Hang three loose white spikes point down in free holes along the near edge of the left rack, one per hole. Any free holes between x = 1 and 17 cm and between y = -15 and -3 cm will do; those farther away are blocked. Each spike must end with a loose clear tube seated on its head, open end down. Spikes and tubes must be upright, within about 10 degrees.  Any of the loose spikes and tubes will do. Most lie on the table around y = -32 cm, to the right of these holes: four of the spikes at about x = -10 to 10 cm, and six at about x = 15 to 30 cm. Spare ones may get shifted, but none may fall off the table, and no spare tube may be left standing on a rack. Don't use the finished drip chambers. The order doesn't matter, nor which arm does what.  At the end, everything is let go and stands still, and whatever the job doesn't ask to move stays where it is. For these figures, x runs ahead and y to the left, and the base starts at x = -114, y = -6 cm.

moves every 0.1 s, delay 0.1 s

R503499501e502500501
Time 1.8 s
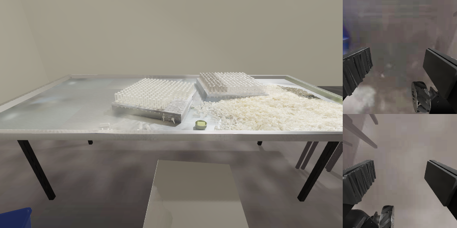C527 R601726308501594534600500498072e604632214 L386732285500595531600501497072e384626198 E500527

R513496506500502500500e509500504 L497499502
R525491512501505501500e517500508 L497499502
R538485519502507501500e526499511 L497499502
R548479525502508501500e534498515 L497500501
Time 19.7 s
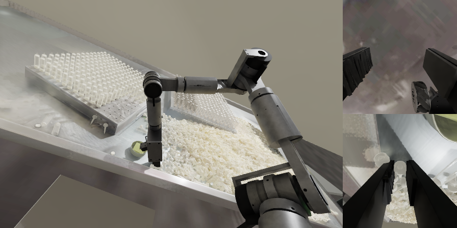C529 R537618356539592503493500600016e570521371 L391729197480595523578501563072e445623130 E454541

R500500500500500500495
R500500500500500500495
R501500500500500500505
hold
R500485500
R500470500
R507465488503504507500
R516465477505507514500
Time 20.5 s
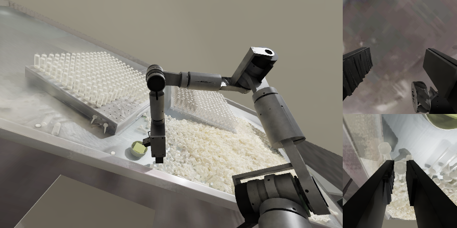C529 R539608354536593504495498600016e577518370 L391729197480595523577501563072e446623130 E454541

R520465474506508516500
R520465474506508517500
R520464473506507517500
R519464473506508516500
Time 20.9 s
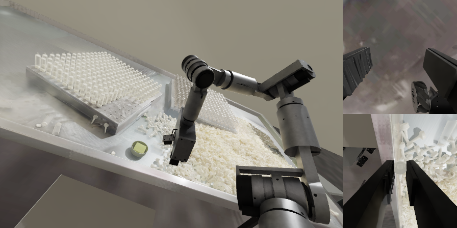C529 R548594345515599508511490599016e598517371 L390730201480595524578501562072e444624134 E454541

R510479486504504510500
R501495497501500503500
R500500500
hold
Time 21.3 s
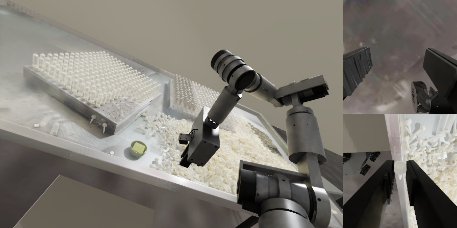C529 R551588339507599511514488598016e605517368 L391729198480595523578501563072e445623130 E454541

hold
hold
R497501502501501501500e500500500
R490503509503506503500e497499500
R481506519505512505500e494498501
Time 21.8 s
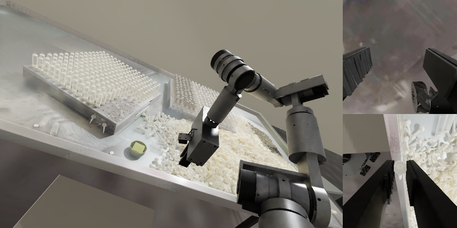C529 R549588340506599512517487598016e604517368 L391729198480595523578501563072e445623130 E454541

R473508528508517507500e490497501
R467509537510521509500e487496502
R463510545512523511500e485496502
R461511553513524513500e483496502
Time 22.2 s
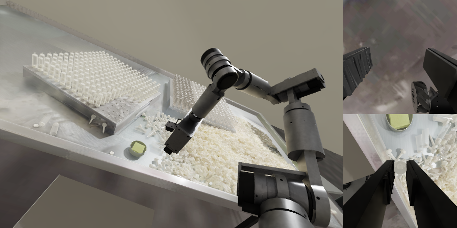C529 R534592356497596527550478584016e599516368 L391729198480595523578501563072e445623130 E454541

R460510558514523515500e482497502
R461508561516522516500e480498502
R462506562516521517500e478499502
R463503561515518517500e478500502
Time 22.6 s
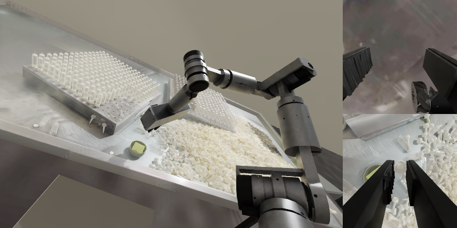C529 R517595382487585551580479556016e591515369 L391729197480595523578501563072e445623130 E454541

R466501557515514517500e479501502
R469500551514511516500e480502502
R472499543512508515500e481503502
R475499536510505513500e484503502
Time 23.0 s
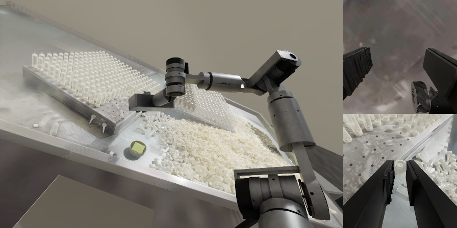C529 R502595404477568570592492538016e583515370 L391729197480595523578501563072e445623130 E454541

R480499528508503510500e487503501
R485499519505502507500e490503501
R492500510503501504500e495502500
R498500504e498500500
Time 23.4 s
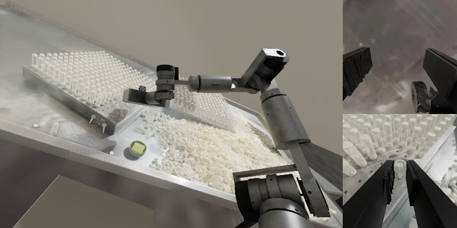C529 R496594413472559576594500534016e578516370 L391729197480595523578501563072e445623130 E454541

hold
hold
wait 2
R499503500e499501500
R499509501e496503501
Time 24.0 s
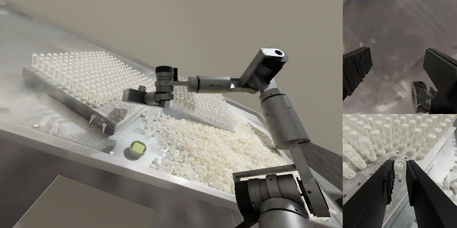C529 R496595413472559576594500534016e577516370 L391729197480595523578501563072e445623130 E454541

R499510501e496503501
R500506501e498502501
hold
hold
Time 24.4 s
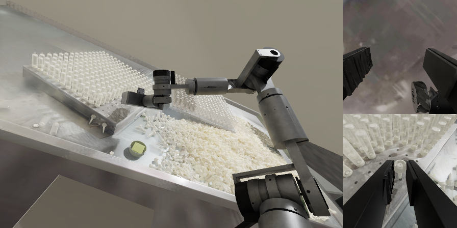C529 R496597413472559576594500534016e576517371 L391729197480595523578501563072e445623130 E454541

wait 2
R500501500
R500502501
R500504501
R500506501
R500506500
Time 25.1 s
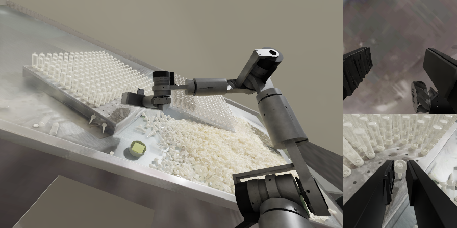C529 R495598414472559576594500534016e576518371 L391729197480595523578501563072e445623130 E454541

R500507500
R499507500
R500507499
R500503500
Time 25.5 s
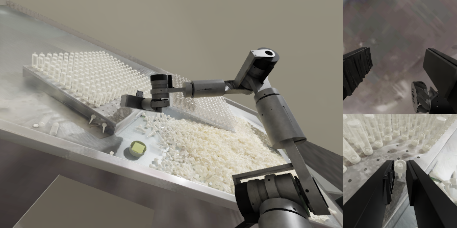C529 R495601414472559576594500534016e575519371 L391729197480595523578501563072e445623130 E454541

hold
R500500500500499500514
R500500500500499500513
hold
